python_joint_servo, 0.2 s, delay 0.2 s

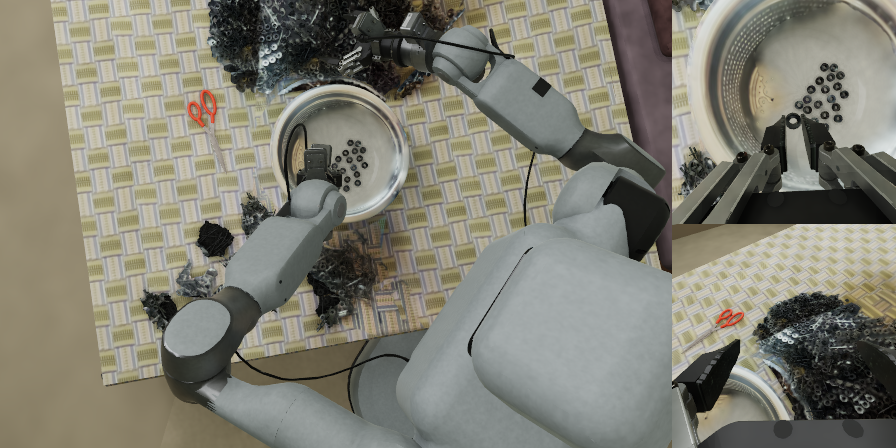R joints -74 59 42 102 25 -35 -16, 538 -362 257, 82 13 -56, 15 -99 -1, 100. L joints -12 -84 92 -84 -104 22 -28, 418 -149 117, 23 -34 -91, -82 -57 0, 14. Camera 216 101 1482, 8 -13 -99, -82 -58 1
right.servo_j([-1.298, 1.037, 0.734, 1.776, 0.432, -0.603, -0.275])
right.gripper.move(0.100)
left.servo_j([-0.206, -1.458, 1.612, -1.469, -1.821, 0.387, -0.482])
left.gripper.move(0.014)

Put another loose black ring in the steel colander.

left.servo_j([0.051, -1.600, 1.530, -1.053, -1.595, 0.430, -0.318])
left.gripper.move(0.000)
